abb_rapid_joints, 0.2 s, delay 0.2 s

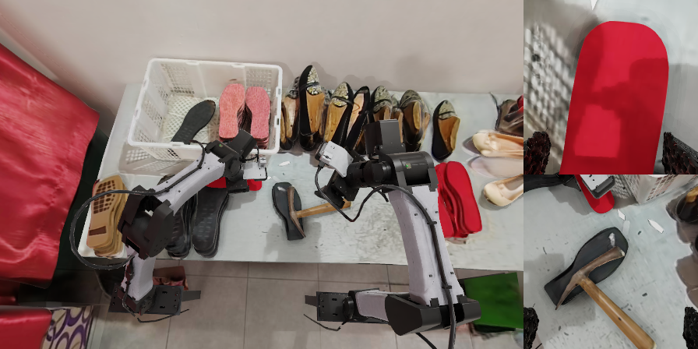R joints 9 89 98 -80 -24 -50, 306 -189 261, 23 46 -86, 89 -46 0, 94. L joints -34 125 100 -55 3 46, 379 48 42, 12 -14 -98, -98 -17 -9, 71. Camera 39 -24 916, 38 0 -92, 4 -100 1
T_ROB_R: MoveAbsJ [9.0,88.6,98.4,-80.2,-24.4,-49.9], vmax, fine, tool0;
T_ROB_R: g_MoveTo 93.7;
T_ROB_L: MoveAbsJ [-33.6,124.5,99.8,-54.8,3.1,46.3], vmax, fine, tool0;
T_ROB_L: g_MoveTo 70.9;

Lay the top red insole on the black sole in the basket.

T_ROB_R: g_MoveTo 94.0;
T_ROB_L: MoveAbsJ [-33.4,124.3,99.2,-60.5,7.5,43.2], vmax, fine, tool0;
T_ROB_L: g_MoveTo 70.7;
